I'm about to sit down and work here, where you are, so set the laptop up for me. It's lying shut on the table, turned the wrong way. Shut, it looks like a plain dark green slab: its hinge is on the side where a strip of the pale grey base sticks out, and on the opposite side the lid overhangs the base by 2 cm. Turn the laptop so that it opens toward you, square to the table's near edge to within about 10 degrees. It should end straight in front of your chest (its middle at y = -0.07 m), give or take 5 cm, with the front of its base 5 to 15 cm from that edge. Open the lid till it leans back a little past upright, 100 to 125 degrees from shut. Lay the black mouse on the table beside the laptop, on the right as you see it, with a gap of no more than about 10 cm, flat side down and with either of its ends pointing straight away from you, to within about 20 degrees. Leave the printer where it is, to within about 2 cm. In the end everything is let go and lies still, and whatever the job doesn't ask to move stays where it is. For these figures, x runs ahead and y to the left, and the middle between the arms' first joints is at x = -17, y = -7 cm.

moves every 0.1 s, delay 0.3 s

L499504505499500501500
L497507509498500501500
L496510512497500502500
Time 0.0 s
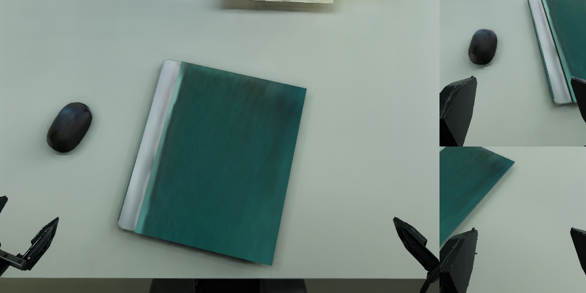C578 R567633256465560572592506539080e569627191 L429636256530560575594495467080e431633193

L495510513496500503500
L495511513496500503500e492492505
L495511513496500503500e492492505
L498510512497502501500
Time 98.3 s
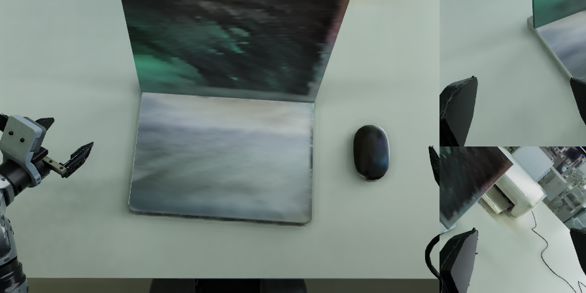C578 R570611277467517593568436536079e576614191 L433656289542557571587497451079e428636214

done
